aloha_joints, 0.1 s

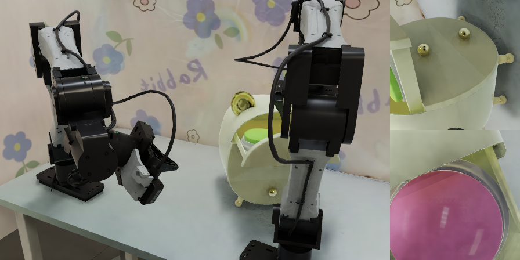R joints 18 64 79 -88 1 4, 188 -251 254, 29 8 -95, 25 -97 -1, 88. L joints -122 112 98 -75 -61 12, -77 -85 214, 74 -48 -48, -29 42 -86, 0. Camera -587 -455 549, 78 49 -39, 53 -85 0
[-2.137, 1.959, 1.715, -1.310, -1.071, 0.215, 0.00, 0.313, 1.115, 1.384, -1.536, 0.012, 0.066, 0.90]

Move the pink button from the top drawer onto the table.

[-2.137, 1.959, 1.715, -1.310, -1.069, 0.215, 0.00, 0.283, 1.132, 1.314, -1.455, -0.044, -0.142, 0.87]
